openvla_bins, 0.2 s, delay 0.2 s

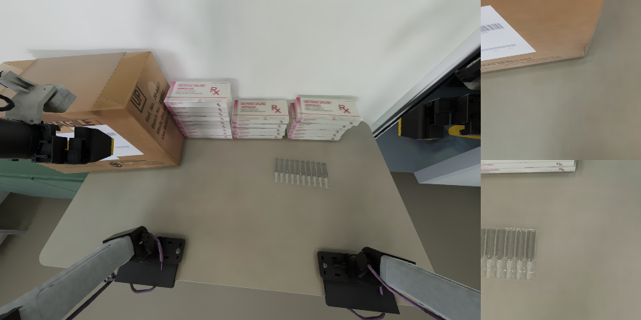R 387 -62 297, 6 1 100, 100 4 -6, 94. L -326 -30 311, 7 0 100, 100 5 -7, 94. Camera 555, -4 -47 -88

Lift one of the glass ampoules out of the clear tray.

109 132 140 119 128 130 92 128 128 128 128 128 128 255
